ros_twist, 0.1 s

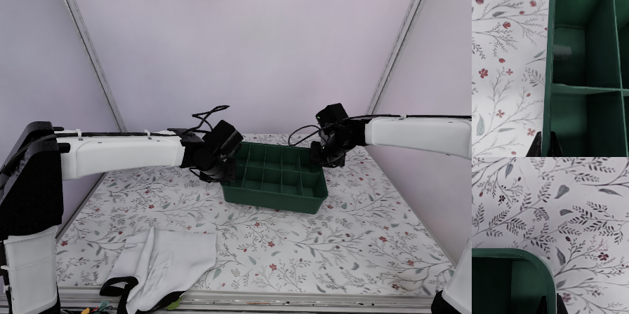R 444 -255 113, 52 3 -85, -15 -98 -13, 7. L 374 56 120, 56 -16 -81, -13 -99 11, 6. Camera -91 5 579, 77 3 -64, 2 -100 -2

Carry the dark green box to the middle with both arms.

right_twist: {linear: {x: -0.004, y: 0.000, z: -0.067}, angular: {x: 0.00, y: -0.02, z: 0.00}}
right_gripper: {position: 0.000}
left_twist: {linear: {x: -0.002, y: 0.003, z: -0.064}, angular: {x: 0.00, y: 0.00, z: 0.00}}
left_gripper: {position: 0.000}
